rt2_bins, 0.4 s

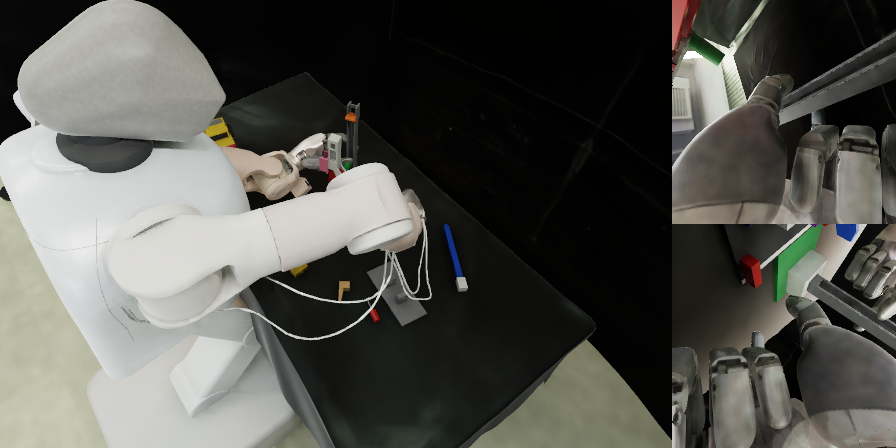R 545 -54 44, -1 72 -69, -93 25 27, 47, tips -51 -69 201, -47 -125 200, -22 -78 97, -3 -80 91, 16 -85 80. L 522 60 140, 57 -82 0, 82 57 -3, 39, tips -46 73 197, -45 122 197, -25 78 97, -3 80 93, 15 86 83. Camera -18 -594 950, 36 49 -79, 80 -61 -1

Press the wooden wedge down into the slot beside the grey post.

0 128 128 128 128 128 128 121 128 128 128 128 128 128 128 128 128 128 128 128 128 128 128 124 133 128 128 128 128 147 128 128 128 128 128 128 128 128 128 128 128 128 128 128 128
